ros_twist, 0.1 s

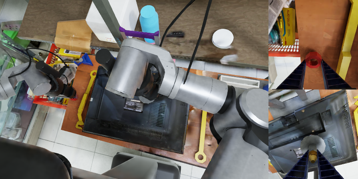R 319 -62 205, 10 -1 -99, -34 -94 -2, 20. L 287 341 24, 1 0 -100, 3 -100 0, 38. Camera 179 -173 854, 22 23 -95, 18 -96 -20

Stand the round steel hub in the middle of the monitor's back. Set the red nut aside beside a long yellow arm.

right_twist: {linear: {x: -0.094, y: 0.096, z: 0.016}, angular: {x: -0.01, y: 0.01, z: -0.03}}
right_gripper: {position: 0.000}
left_twist: {linear: {x: 0.007, y: 0.002, z: -0.035}, angular: {x: 0.00, y: 0.00, z: 0.00}}
left_gripper: {position: 0.000}
